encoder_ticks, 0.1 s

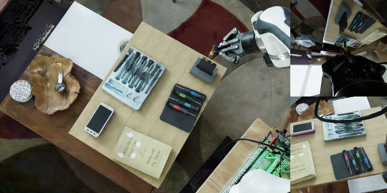R joints -91 11 40 -130 52 128 -124, 441 -312 509, 56 42 -71, -58 81 3, 11. Camera 331 192 1643, 16 -17 -97, -74 -68 0
1018,2175,2508,566,2635,3503,641,11

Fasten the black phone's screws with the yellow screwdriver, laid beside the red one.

1033,2291,2490,693,2471,3403,616,0
